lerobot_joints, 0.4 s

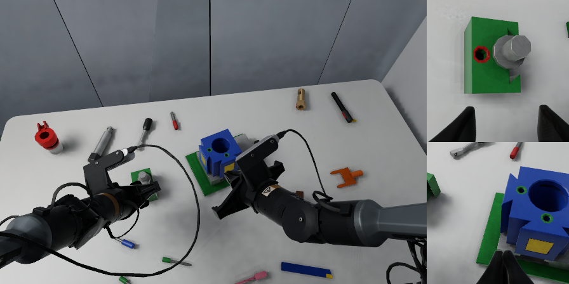R joints 57 97 -39 64 -25 -46, 287 -26 147, 69 38 -61, 49 -87 1, 0. L joints -22 89 -28 25 -2 -61, 294 181 97, 51 -24 -83, 14 -92 35, 44. Camera 10 48 710, 55 -8 -83, -14 -99 0
{"right_j1.pos": 56.9, "right_j2.pos": 96.9, "right_j3.pos": -38.6, "right_j4.pos": 64.3, "right_j5.pos": -25.2, "right_j6.pos": -45.8, "right_grip.pos": 0, "left_j1.pos": -21.6, "left_j2.pos": 89.0, "left_j3.pos": -28.4, "left_j4.pos": 24.6, "left_j5.pos": -2.2, "left_j6.pos": -61.4, "left_grip.pos": 44}

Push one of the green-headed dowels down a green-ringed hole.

{"right_j1.pos": 56.9, "right_j2.pos": 96.9, "right_j3.pos": -38.6, "right_j4.pos": 64.3, "right_j5.pos": -25.2, "right_j6.pos": -45.8, "right_grip.pos": 0, "left_j1.pos": -24.3, "left_j2.pos": 89.4, "left_j3.pos": -29.2, "left_j4.pos": 8.9, "left_j5.pos": 8.5, "left_j6.pos": -67.3, "left_grip.pos": 44}
